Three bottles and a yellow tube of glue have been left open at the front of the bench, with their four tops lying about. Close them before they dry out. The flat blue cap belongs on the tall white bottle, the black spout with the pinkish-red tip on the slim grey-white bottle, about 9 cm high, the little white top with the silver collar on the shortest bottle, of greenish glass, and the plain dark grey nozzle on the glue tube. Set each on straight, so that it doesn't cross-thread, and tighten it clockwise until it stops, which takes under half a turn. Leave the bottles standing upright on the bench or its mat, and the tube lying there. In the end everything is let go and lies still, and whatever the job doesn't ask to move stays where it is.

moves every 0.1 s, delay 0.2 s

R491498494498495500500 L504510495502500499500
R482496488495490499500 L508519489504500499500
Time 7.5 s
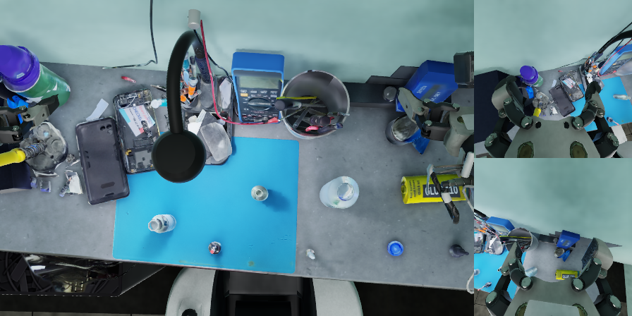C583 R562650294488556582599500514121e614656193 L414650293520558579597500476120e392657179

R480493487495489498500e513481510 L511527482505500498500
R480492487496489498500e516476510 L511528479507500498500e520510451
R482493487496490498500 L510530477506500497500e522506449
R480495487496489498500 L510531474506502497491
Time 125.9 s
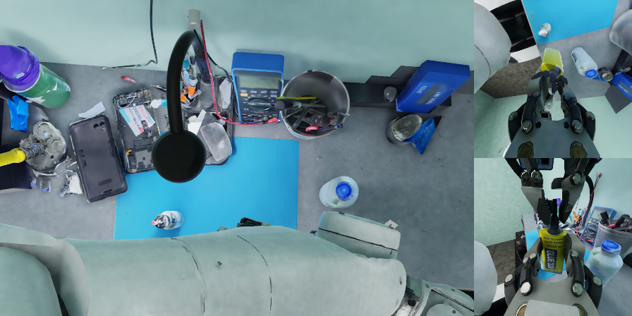C583 R519683234413483547547501588042e619648156 L522674234499600498524502597015e461560230

L500499499499525500500
R500499499500500500461 L501499499500514500500
R500499499500500500465 L503499499
R499499499500500500466 L503498499
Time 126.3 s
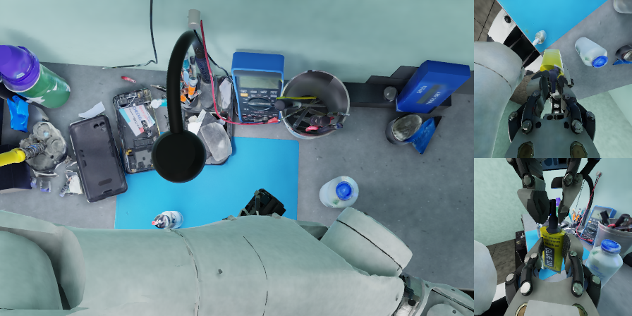C583 R519683234413484547547501588036e619648156 L521675234497600499561503579015e460562232

R499499499500500501466 L503498499
R499500499500500501466 L500500500
hold
hold
R499499500500500500472 L501499501
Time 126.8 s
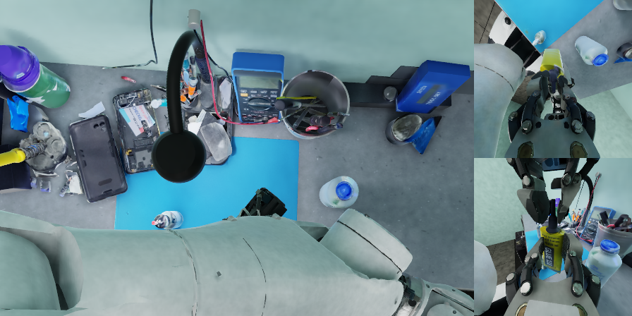C583 R519683234413483547548501588032e619648156 L521674234498600499562502578015e460562232

R498498499500500500479 L502498501
R498498499500500500481 L501498500
R498499498500500500481 L501498500
R499499499500500500481 L501498500
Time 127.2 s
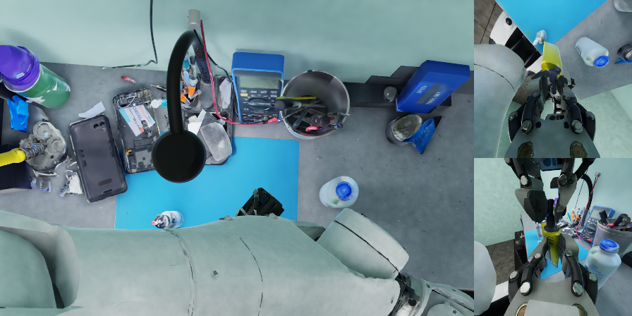C583 R519683234414484548548501588020e619648156 L520675233497600499562503578015e459562232

L502499500
L502499501
L502499501
L502499501
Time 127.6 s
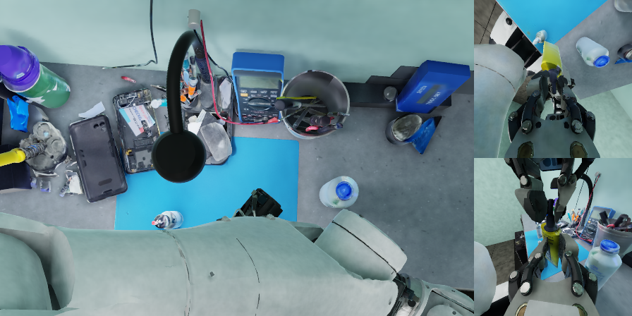C583 R519683234414484548548501588020e619648156 L520674233497600499562503578015e459561232

L503499501
L503499501
L502499501
L502499501
L502498501
L501497501
L501497501
L501496501
L502497501e503495495
R500502499500500500485 L502498500e504496496
R500502499499500500486 L502498500
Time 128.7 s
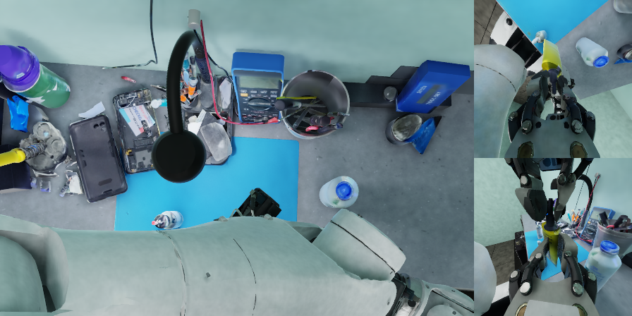C583 R519683234414483548548501588016e619648156 L519674233497600499562503578015e458561232

R500502499499500500486 L502499500
R500502499499500500487 L503499500
R500503499 L502499500
R500502499 L502499500
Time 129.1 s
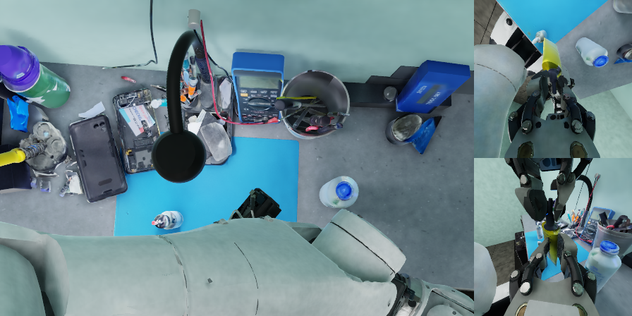C583 R519682234414483548548501588015e619648156 L519673233497600499562502578015e459560231

R500502499 L502499500
R500502499500500499540 L503499500
R500502500500499499540 L504499500499500498500
R500502501500500500540 L505499500497499494500
R501503502500501499534 L503500501496498492500
R500502503500501499521 L500500501497491493500e489495499
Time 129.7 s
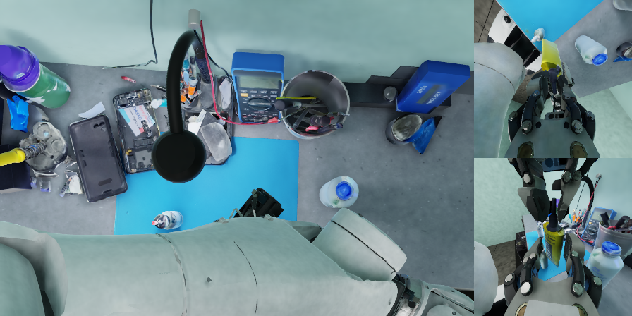C583 R519682233413483547547502588049e619648156 L521673233501600498562501578015e458560231

R498500503500500500509 L500500501497485494500e493491495
R497498505 L499499504499483495500
R497498506 L498499505499482496500
R496498506 L498498504499481497500
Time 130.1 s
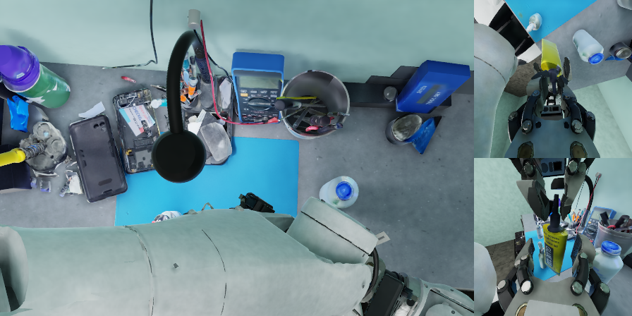C583 R518682234414483547548501588076e619648156 L523672234513599495549498587015e453559231

R496497506 L498498505500481498500e499492494
R496497506 L497499504500482499500e501493493
R496497506 L496499504501483500500
R497498504 L496500502500489501500
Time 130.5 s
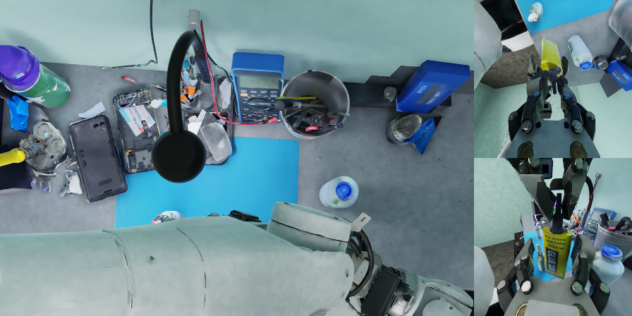C583 R517682236414483547548501588076e618650156 L523671236519598499522497598015e451557230

R497498503 L497499502500489501500
R497498504 L498498503500483500500
R497498504 L497499502500481500500
R498498504 L497499502500482501500
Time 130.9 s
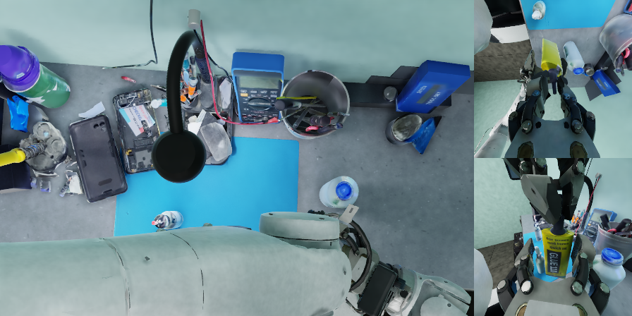C583 R516681238414483547548501588076e617651157 L522671238519598504500496600015e451556229

R498499503 L497499501500483501500
R499499502 L498500500500483500500
L499501498499486500500
L499501498499489500500
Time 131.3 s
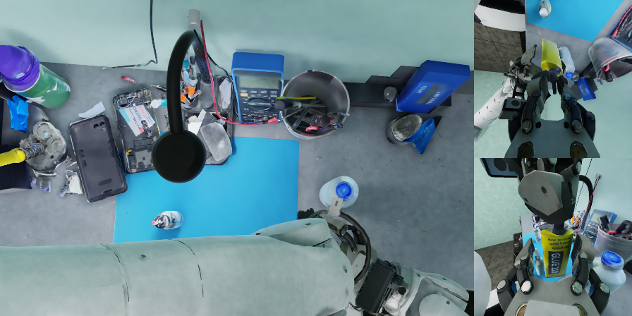C583 R515681239414483547548501588076e616652157 L521671239517598509472496596015e451556229

L500500499500494500500
hold
L499501498
L499501498
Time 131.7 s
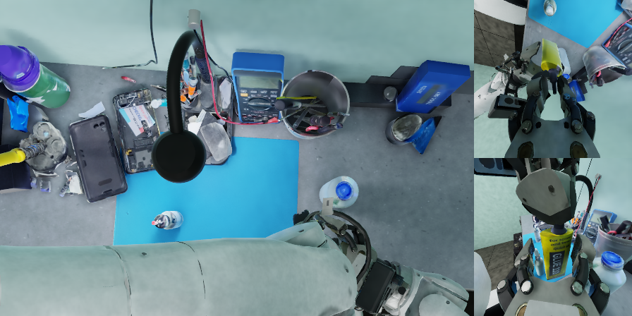C583 R515681239414483547548501588076e616652157 L521670239516598511460496591015e451556229

L499501498
hold
hold
hold
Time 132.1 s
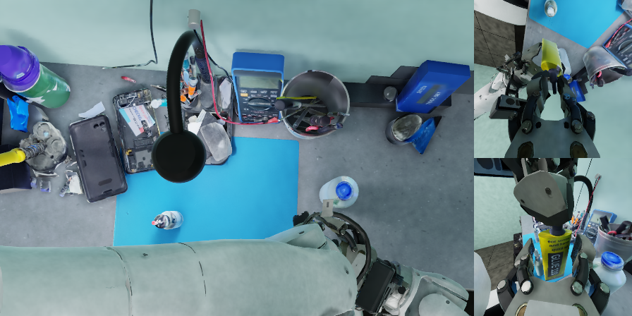C583 R515681239414483547548501588076e616652157 L521671239516598511460497591015e451556229

hold
R500499500500500500489 L500500500500508500500
R501499500500500500489 L500500500500516500500
R501499500500500500486 L498500501500515501500
R502499500500500500491 L499500502500512500500
R501499500500500500460 L500499502500506500500
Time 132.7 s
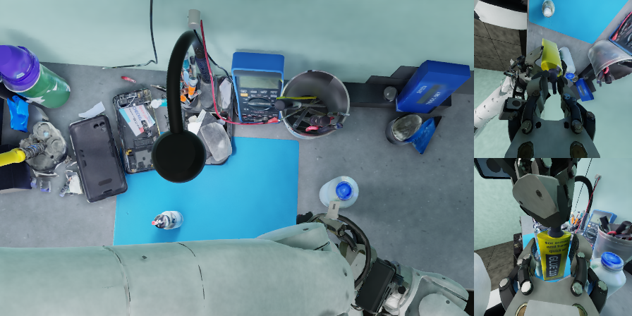C583 R515680239414483547548501588065e616652157 L521671238517598508474497596015e451556229

R501499500500500500460 L499499502
R500499499500500500460
R500499499500500500460
R500500499500500500460
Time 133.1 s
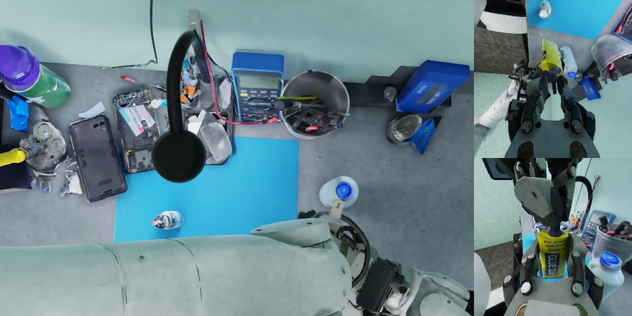C583 R515680239414483548548501588048e617652157 L521671238517598506481497598015e451555229

R500500500500500500460
hold
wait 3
L500500501500500500516
L500500501500500500516
